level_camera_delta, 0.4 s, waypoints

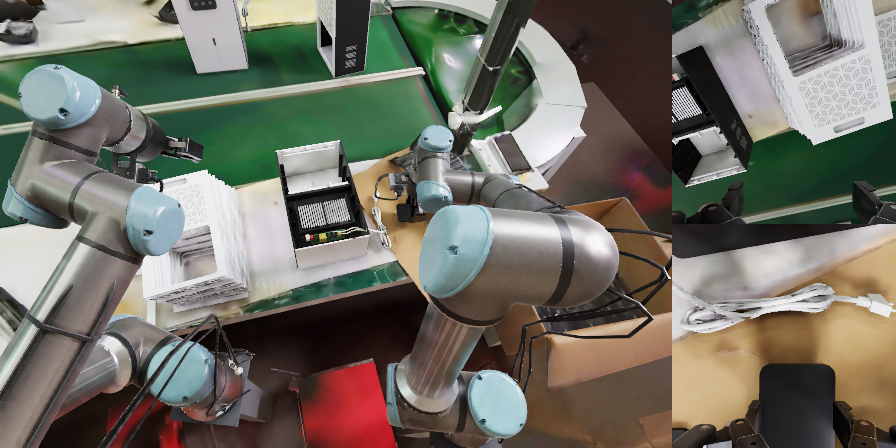R 239 950 596, 0 100 0, -4 0 100, 61. L -312 588 496, 5 89 46, -99 0 10, 88. Camera 1000, 1 87 50, 100 -1 0

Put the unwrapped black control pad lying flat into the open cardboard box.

R524334393500500500460
